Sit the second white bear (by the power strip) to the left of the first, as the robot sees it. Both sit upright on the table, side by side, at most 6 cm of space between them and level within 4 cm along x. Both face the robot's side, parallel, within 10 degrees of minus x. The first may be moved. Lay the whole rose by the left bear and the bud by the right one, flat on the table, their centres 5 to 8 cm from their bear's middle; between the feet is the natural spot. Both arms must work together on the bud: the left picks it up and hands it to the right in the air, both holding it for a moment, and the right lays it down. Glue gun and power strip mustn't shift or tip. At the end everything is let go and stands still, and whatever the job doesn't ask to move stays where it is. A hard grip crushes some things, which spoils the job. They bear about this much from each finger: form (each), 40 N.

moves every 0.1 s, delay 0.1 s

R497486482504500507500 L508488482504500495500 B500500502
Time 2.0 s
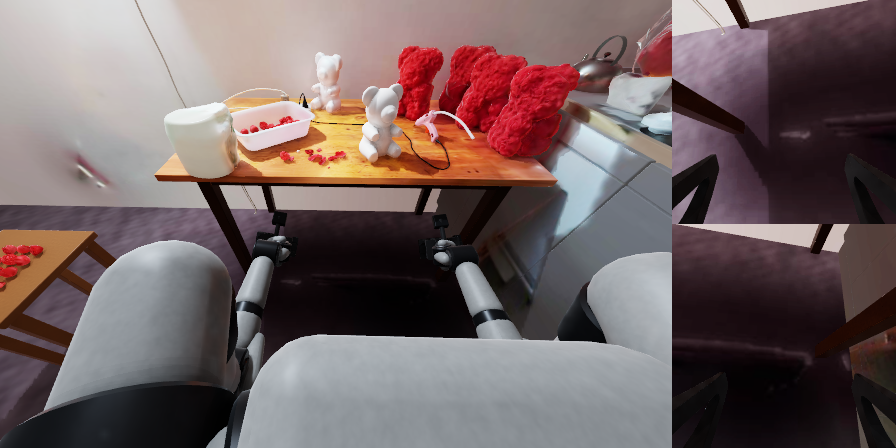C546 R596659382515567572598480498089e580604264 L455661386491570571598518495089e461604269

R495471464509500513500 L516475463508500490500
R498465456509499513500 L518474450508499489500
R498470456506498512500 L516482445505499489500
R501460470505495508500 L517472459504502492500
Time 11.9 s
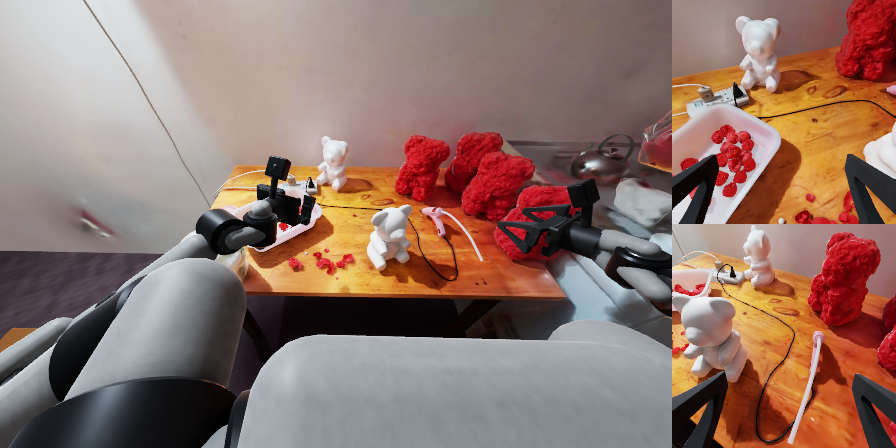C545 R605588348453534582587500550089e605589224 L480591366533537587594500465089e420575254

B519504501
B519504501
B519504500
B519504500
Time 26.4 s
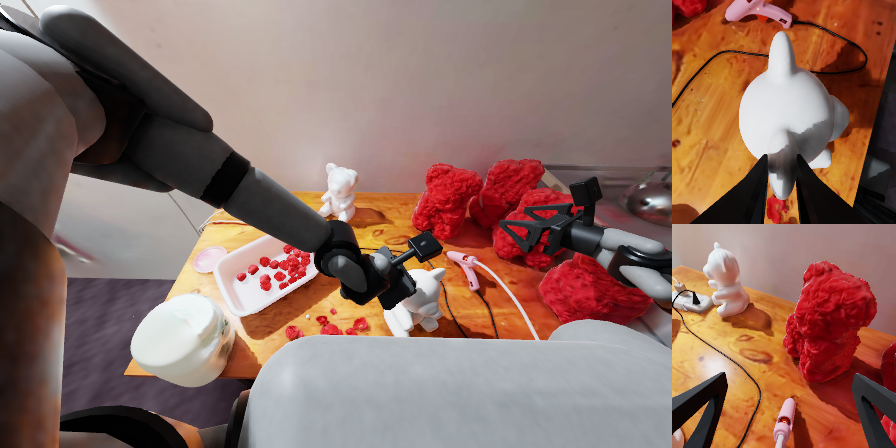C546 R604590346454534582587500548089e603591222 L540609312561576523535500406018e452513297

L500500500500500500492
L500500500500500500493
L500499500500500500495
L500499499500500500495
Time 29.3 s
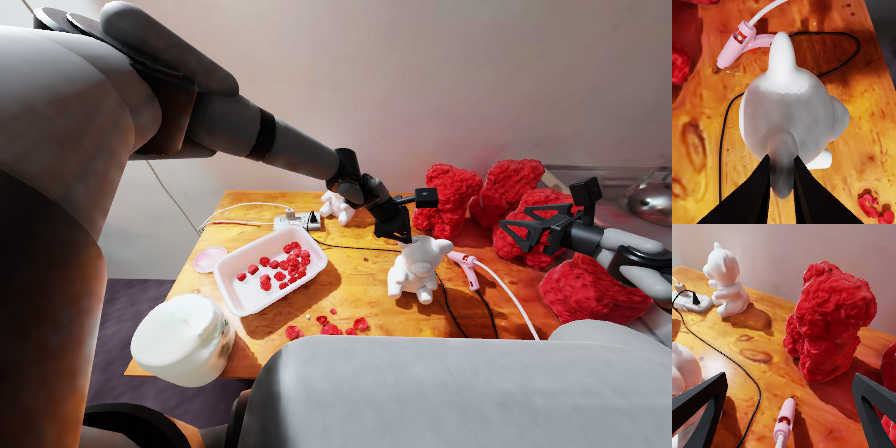C546 R604590346454534582587500548089e603591222 L547606340563577489482500402015e460515302

L500507502
L501507502
L501507502
L500505501
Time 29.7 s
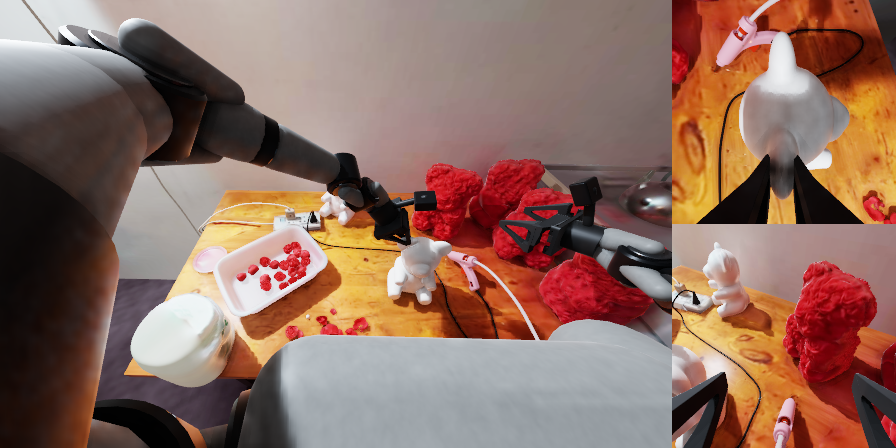C546 R604590346454534582587500548089e603591222 L547609341563577489482500402015e461517303

hold
hold
hold
R500499500500500500460 L500500501500501500540
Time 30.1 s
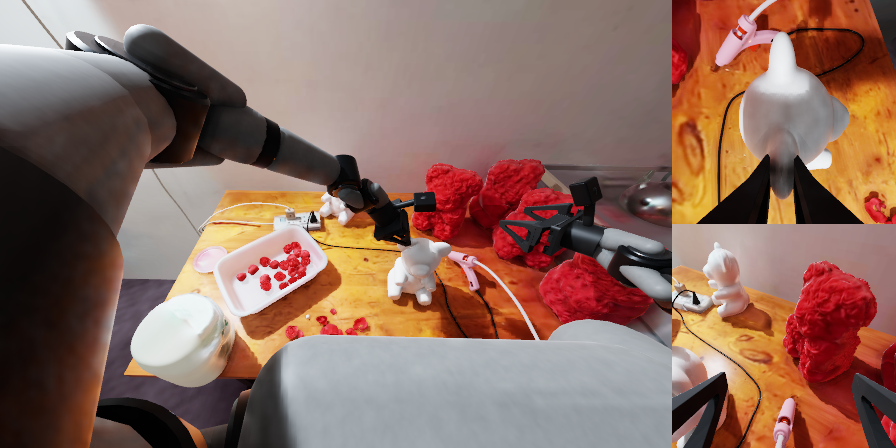C546 R604590346454534582587500548089e603591222 L548609341563576488482500402015e461518303

R500499500500500500460 L500500500500501500540
R500499500500500500471 L500500500500500500528
R500499500500500500491 L500499499500500500508
L500499500
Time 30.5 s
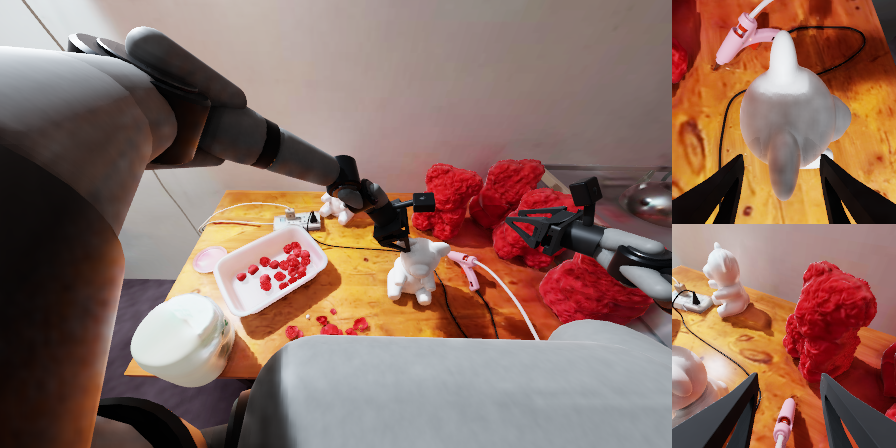C546 R604590346454534582587500548044e603590223 L547610341563577488482500402053e461518303

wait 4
R488500509498498498500 L491490501
R476500518496495496500 L483481502
R473497520497495496500 L481478504
R474495520497495495500 L478483502501497500500
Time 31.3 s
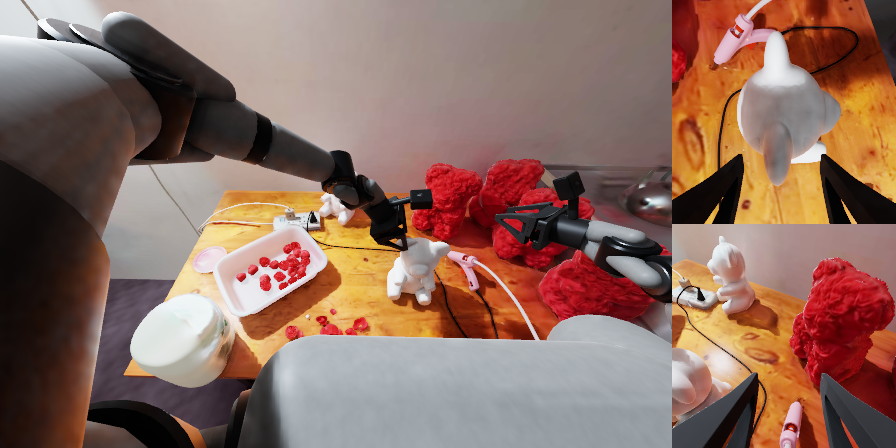C547 R597592346453538579586500551044e604590223 L543608338563577487480500402053e457517298

R472499521496495495500 L478487495500496499500
R474497520497495495500 L478491494500496499500
R475496520498495495500e519477527 L474497493502491497500
R474497521497495495500e520473530 L472502487502488496500
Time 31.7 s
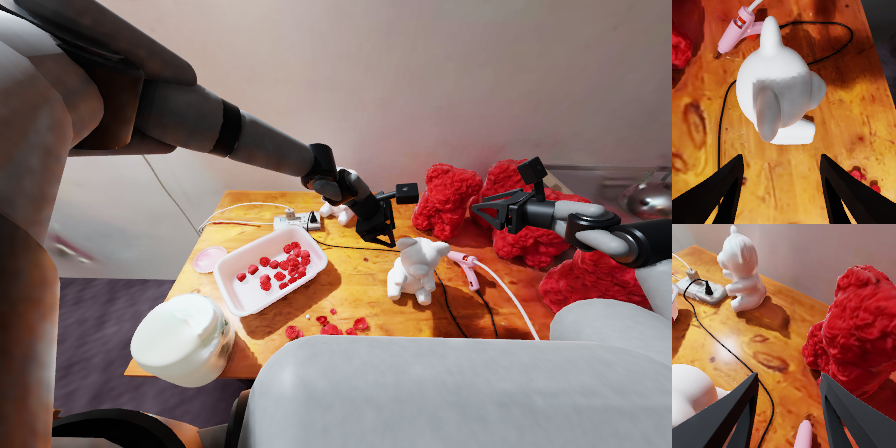C547 R586593355449546573582498558044e612584234 L534604335565575492486502401053e449512293

R476497520497495496500 L470506484500488497500
R480495521498496496500 L471504488501488496500e473501480
R480497521497497496500 L472503486502487496500e472502478
R479496521497497495500 L468508483501487497500
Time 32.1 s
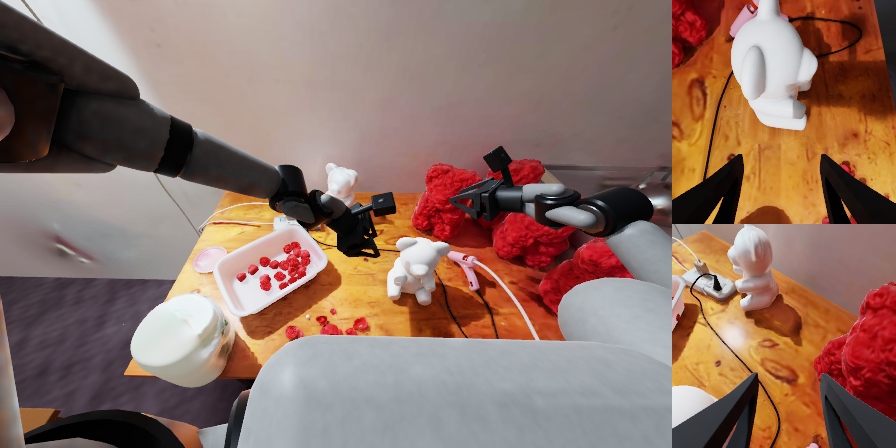C547 R576593361446552567577498564044e617576244 L524606330569573502501503400053e441512287

R489493515499498496500 L478507488500492498500
R490492516500498496500 L480504491501492497500
R484499519498497496500 L476504487502490496500
R478497521497497496500 L468510480501488497500
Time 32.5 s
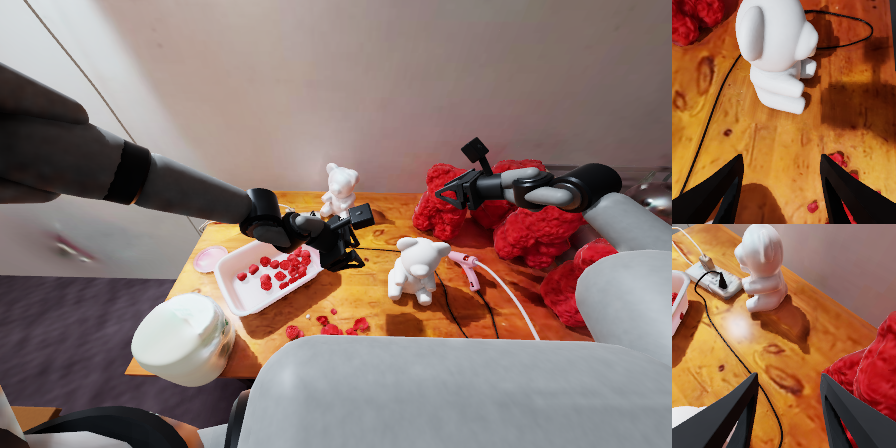C546 R568593371445559559572498569044e620566261 L514608327571569514516504401053e434511281

R487489517500498497500 L479506489500492498500
R485490516500497498500 L482503490501492497500e482508479
R481499518497496497500 L477504486502490496500e478510473
R474499520497496497500 L467510481500487497500
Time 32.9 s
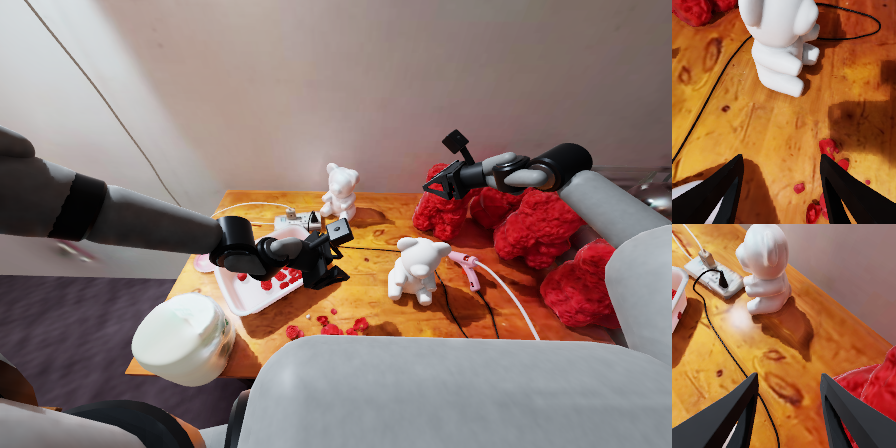C546 R563592377445563556570497572044e617563270 L506610322571567522526504404053e428512275

R482491515500497498500 L477507488499491498500
R481492514499497498500 L480504490501491498500
R479500517497496497500 L477504486502490496500e486507473
R472499520496495497500 L469510479500488497500e484509468
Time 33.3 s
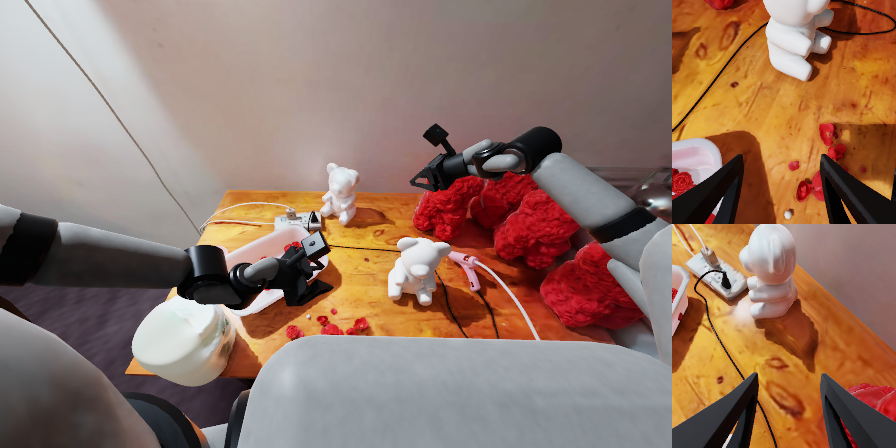C546 R554592384446568549565497576044e611561282 L495614315570563533540504408053e422515265

R469494522497494496500 L469513482499485496500
R467493524497494496500 L475510486501485495500
R471495520497495497500 L481511486501488497500
R471496519497494497500 L477517487500488498500e493513491
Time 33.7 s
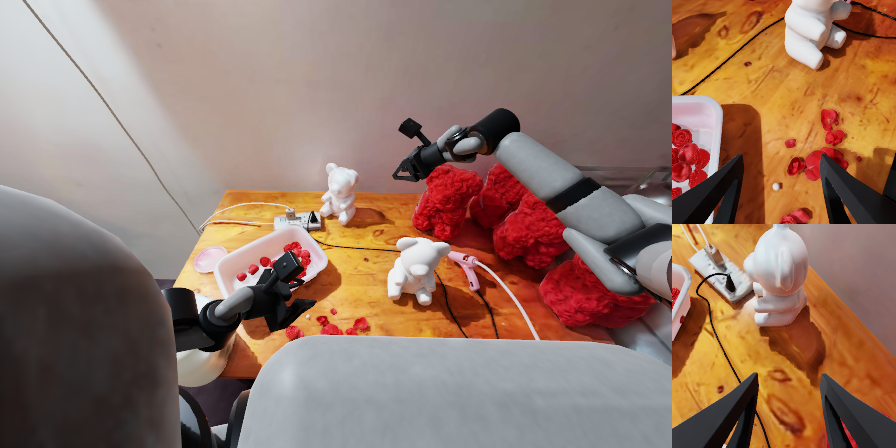C546 R544592392446573542560498580044e602557293 L487617310567559545555502416053e418518258

R469499521496493495500 L478519488500488498500e492517494
R472498518497494496500 L480520486499489498500
R471496515499494498500 L484525485499492499500
R474503514499496498500 L485529490500493500500
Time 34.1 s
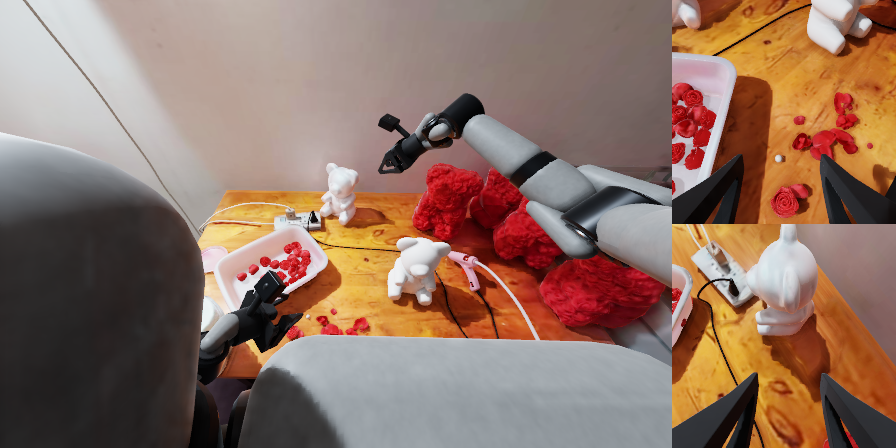C546 R534592400448579533554500584044e589551303 L477626306560557557568501427053e416525258

R477509514498497498500 L489531489499494500500
R480506508499496500500 L495519493500496499500e496520502
R483506506 L498516497500496499500e496518499
R487507506 L496518495499495500500
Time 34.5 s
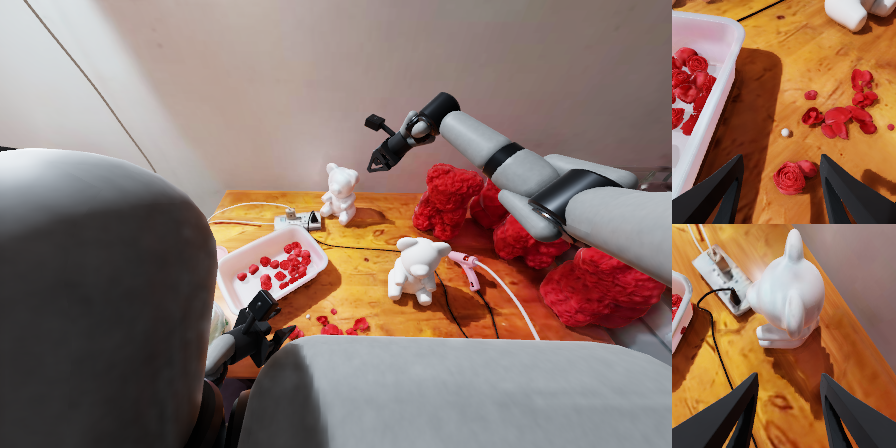C546 R528595405448580530552501586044e580549307 L475635305556555561573501432053e415534261

R488510505 L497520492498496501500
R489508505 L499514497
R491507504 L498512496499497500500
R493506504 L496512491498497501500
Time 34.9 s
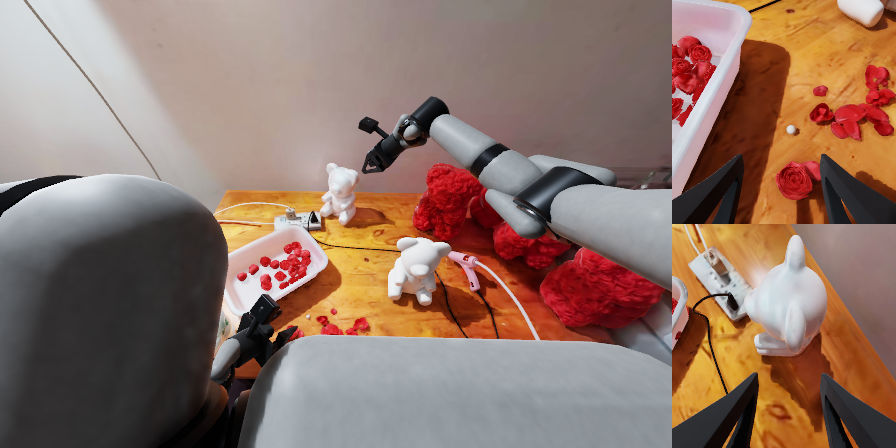C546 R525598406448580530551501586044e576549309 L474640304554555563575501434053e414540260

R494506503 L497510493498497501500
R494506503 L496511491497498501500
R494505503 L496511493
R493505503 L497509497499498501500
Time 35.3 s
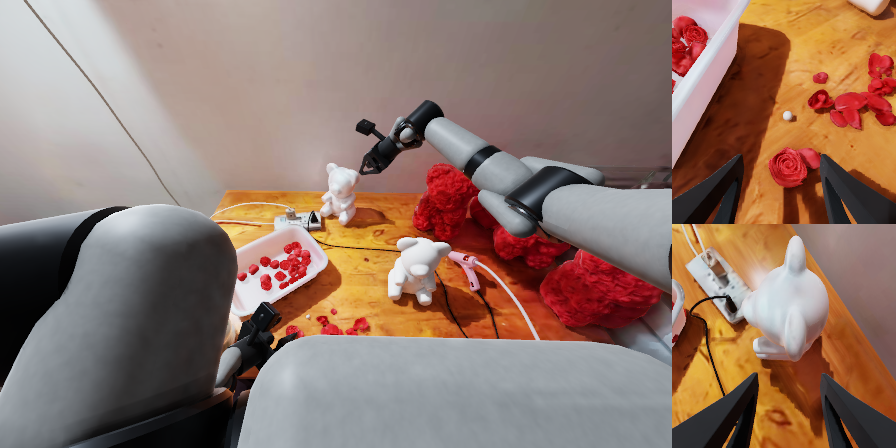C546 R523600407448580530551501586044e574550309 L474644301553557563577499436053e413545257

R495503502 L497505500
R497502501 L499503495
R499501501 L497504493
L497501498
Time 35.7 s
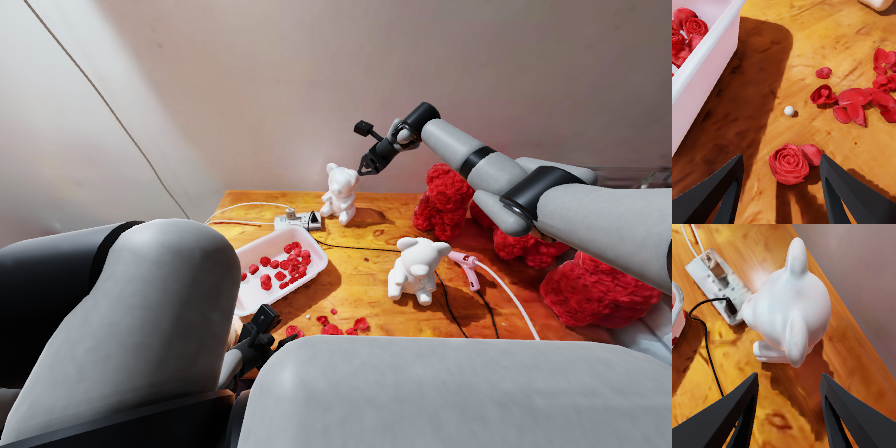C546 R522601408448580530551501586044e573550310 L473646302552556564578499437053e412546256

L498500501
L498500501
L498500501
hold
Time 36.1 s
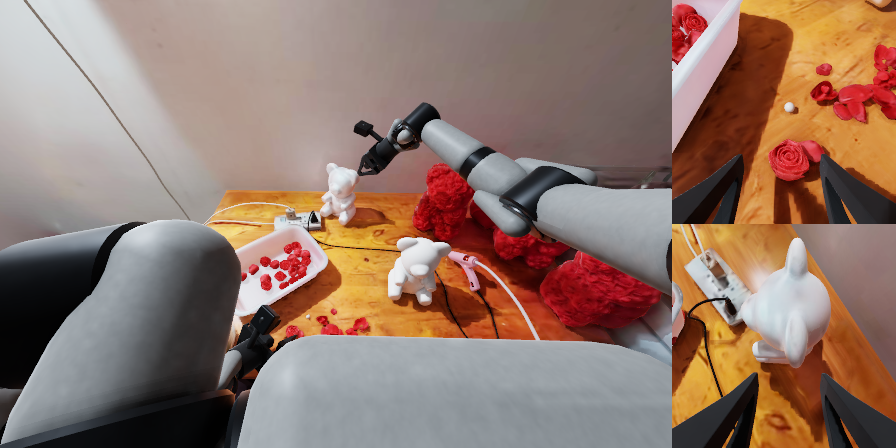C546 R522601408448580530551501586044e572550310 L473646302551557564578500438053e412546255

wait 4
R495506504
R491511508501501499500
R488511506
R489503504
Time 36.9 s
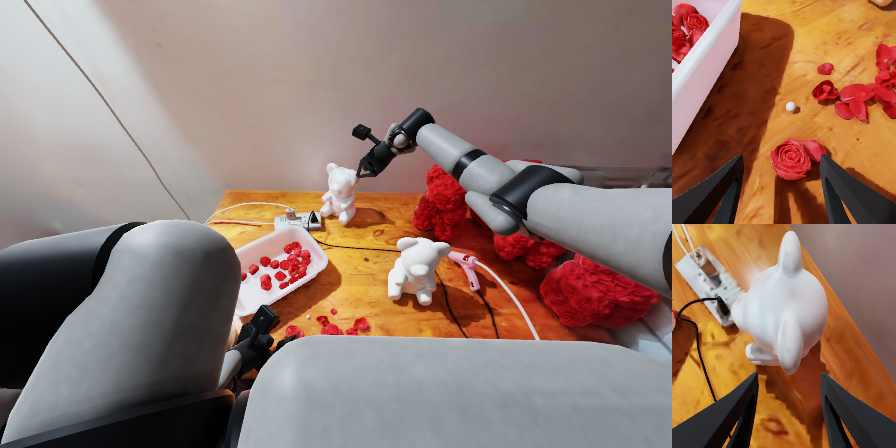C546 R520605410449580531552500586044e568550311 L473646302551557564578500438053e412546255

R493502504
R495503504
R494504503
R492501503
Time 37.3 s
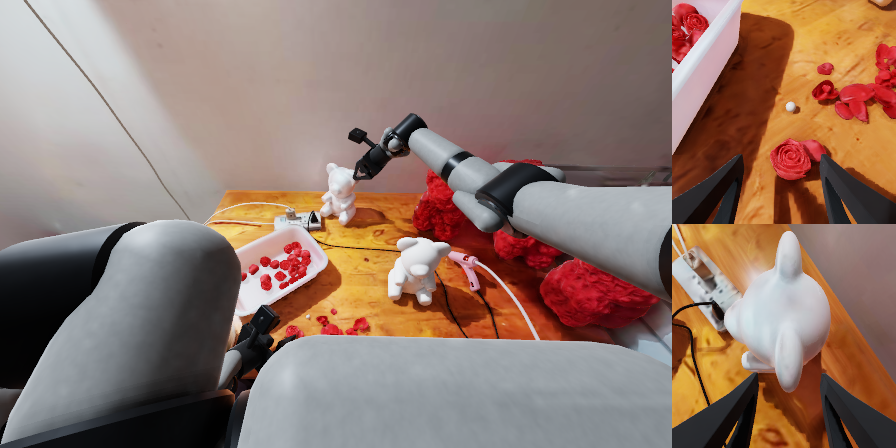C546 R519608411449580531552500585044e564550312 L473646302551557564578500438053e412546255

R493501503
R493501503500500500500
R494501502
R494499501
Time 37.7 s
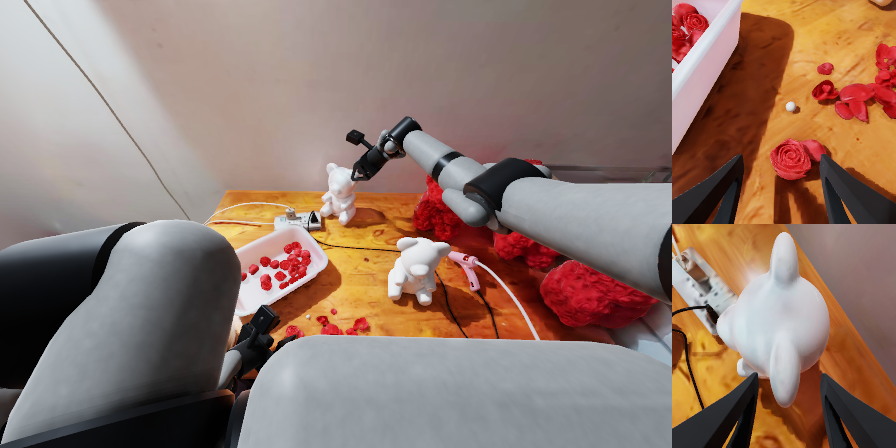C546 R517610413450580532553499585044e559549312 L473646302551557564578500438053e412546255

R497497500
R498496500
R499496500
R499497499
R499497499
R499497500
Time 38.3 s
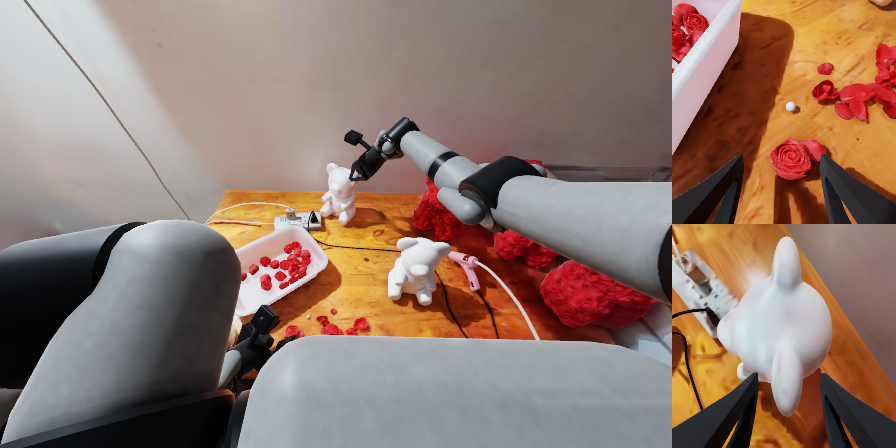C546 R517610413450580532553499585044e558548313 L473646302551557564578500438053e412546255

R499497500
hold
hold
hold
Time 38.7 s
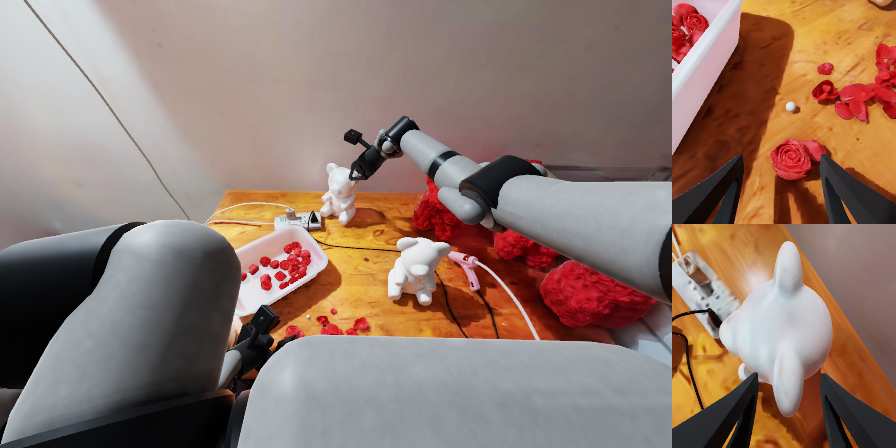C546 R516609413449580532552499585044e558548313 L473646302551557564578500438053e412546255

hold
R501500500500500500495
R500499500500500500495
R500500500500500500490
R500500500500500500490
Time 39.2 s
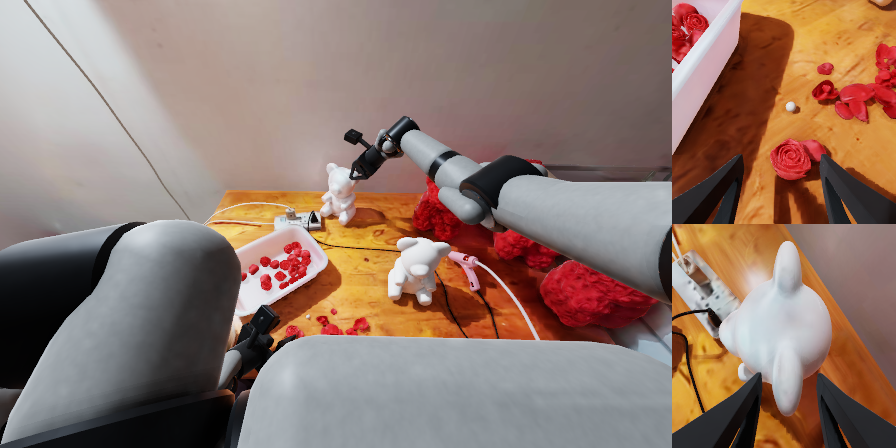C546 R516609413449580532552499585037e558548313 L473646302551557564578500438053e412546255

R500499500500500500490
R500499500500500500490
R500499500500500500490
R500500500500500500490
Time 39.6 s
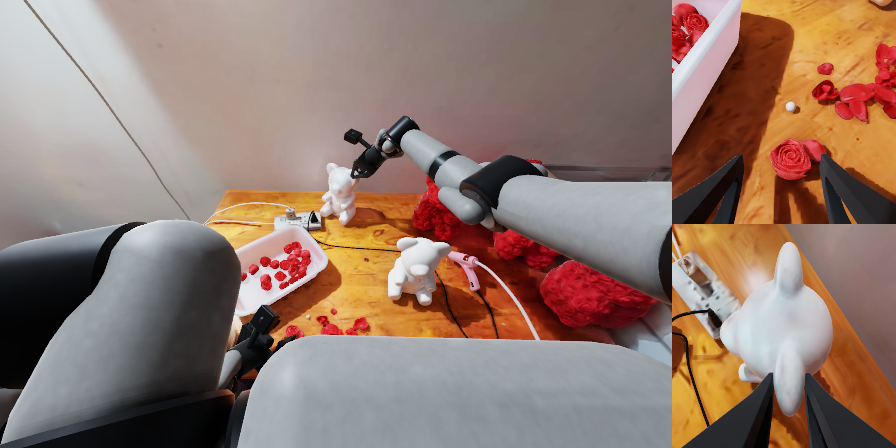C546 R516609413449580532552499585020e558548313 L473646302551557564578500438053e412546255

R500500500500500500491
R500500500500500500492
R500499500500500500495
R500499500500500500495
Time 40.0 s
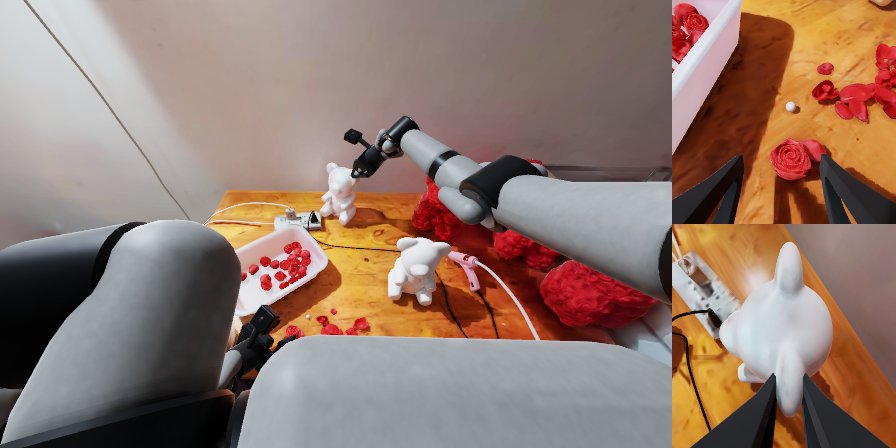C546 R516609413449580532552499585017e558548313 L473646302551557564578500438053e412546255

R500499500500500500505
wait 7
R501485501
R502470502
R503459505
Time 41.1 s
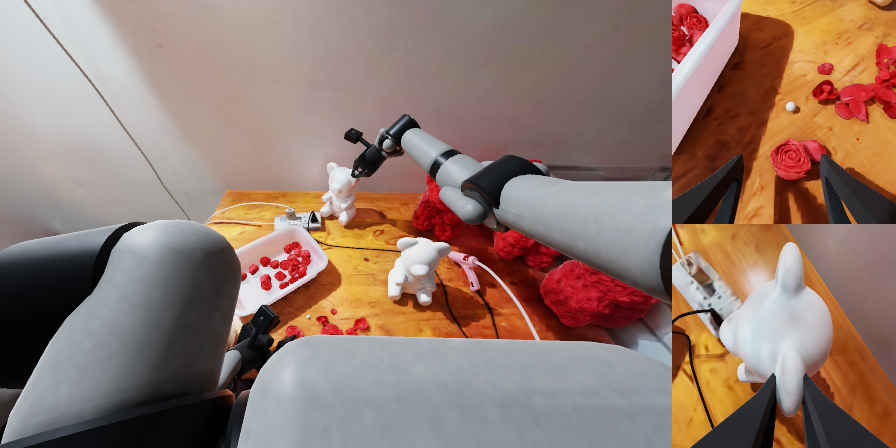C546 R517607413449580531552500585017e560548312 L473646302551557564578500438053e412546255

R503463492501498500500
R504473477500496500500
R512479473500497499500
R518491486
